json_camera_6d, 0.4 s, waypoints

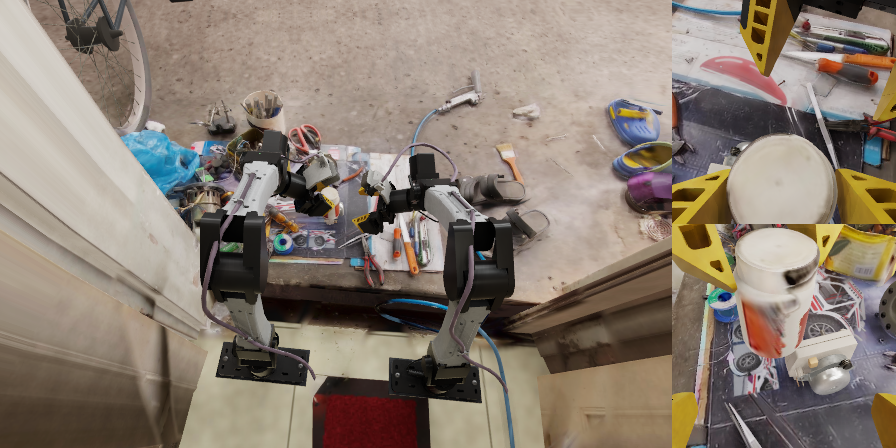R 62 -45 942, -87 10 48, 20 -83 52, 87. L -21 -68 924, 74 20 65, 24 82 -52, 49. Camera 924, 2 -50 -87
{"right": {"position": [0.062, -0.045, 0.942], "rotation": [-0.451, -0.553, -0.701, 0.201, -0.828, 0.524], "gripper": 0.087}, "left": {"position": [-0.021, -0.068, 0.924], "rotation": [0.632, -0.537, -0.558, 0.237, 0.820, -0.521], "gripper": 0.049}}

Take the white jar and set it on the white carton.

{"right": {"position": [0.051, -0.052, 0.938], "rotation": [-0.423, -0.528, -0.737, 0.168, -0.845, 0.508], "gripper": 0.087}, "left": {"position": [-0.019, -0.077, 0.918], "rotation": [0.621, -0.518, -0.588, 0.218, 0.835, -0.505], "gripper": 0.006}}
